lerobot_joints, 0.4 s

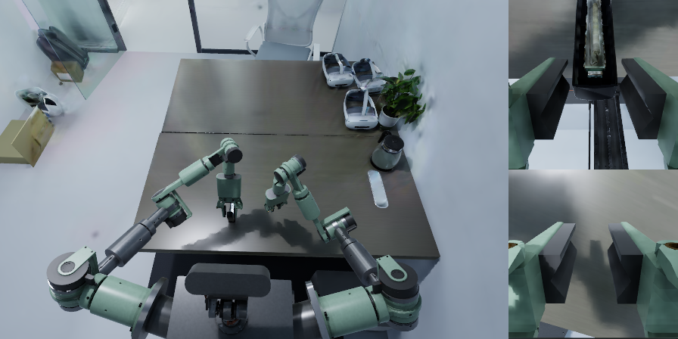R joints 151 -95 -103 -86 20 133 17, 443 -128 115, 14 -1 -99, 41 -91 7, 21. L joints 15 103 -52 -50 -68 118 -68, 400 70 121, -43 0 -91, 0 -100 0, 35. Camera -124 -50 1249, 56 2 -83, 4 -100 1
{"right_j1.pos": 150.5, "right_j2.pos": -94.7, "right_j3.pos": -102.8, "right_j4.pos": -85.7, "right_j5.pos": 20.1, "right_j6.pos": 132.6, "right_j7.pos": 17.0, "right_grip.pos": 28, "left_j1.pos": 15.3, "left_j2.pos": 103.3, "left_j3.pos": -51.8, "left_j4.pos": -49.7, "left_j5.pos": -68.3, "left_j6.pos": 118.4, "left_j7.pos": -68.2, "left_grip.pos": 46}

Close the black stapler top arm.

{"right_j1.pos": 150.5, "right_j2.pos": -94.7, "right_j3.pos": -102.8, "right_j4.pos": -85.7, "right_j5.pos": 20.1, "right_j6.pos": 132.6, "right_j7.pos": 17.0, "right_grip.pos": 29, "left_j1.pos": 18.3, "left_j2.pos": 102.0, "left_j3.pos": -50.2, "left_j4.pos": -61.6, "left_j5.pos": -65.2, "left_j6.pos": 118.6, "left_j7.pos": -74.4, "left_grip.pos": 47}
